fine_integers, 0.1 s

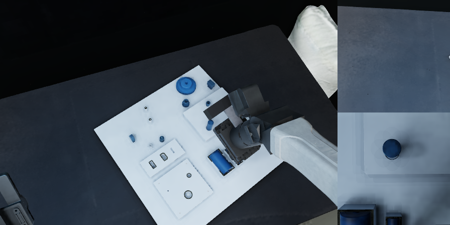R 310 -255 38, 30 7 -95, 25 -97 1, 23. L 330 250 208, 73 0 -69, 1 -100 2, 74. Camera 148 7 755, 42 -18 -89, -37 -93 1
31019,-25453,3844,-30499,-3925,-4751,2285,33031,25041,20800,28775,258,12360,7383

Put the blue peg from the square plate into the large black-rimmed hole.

31936,-24843,8664,-30366,-3526,-5124,2301,33032,25037,20800,28774,256,12358,7383
